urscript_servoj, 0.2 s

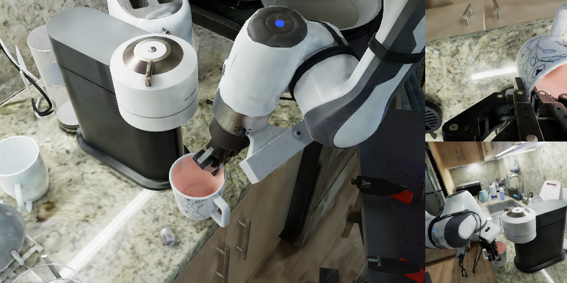R joints -3 13 -5 -149 -34 175 65, 483 -30 102, 23 -7 -97, 63 77 9, 7. Camera 425 450 744, 9 -64 -76, -99 -13 0
servoj([-0.0501, 0.2208, -0.0860, -2.6017, -0.5885, 3.0547, 1.1309])
rq_move(235)

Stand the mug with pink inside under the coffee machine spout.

servoj([-0.1051, 0.2266, -0.1137, -2.6177, -0.6065, 3.1081, 1.0610])
rq_move(255)
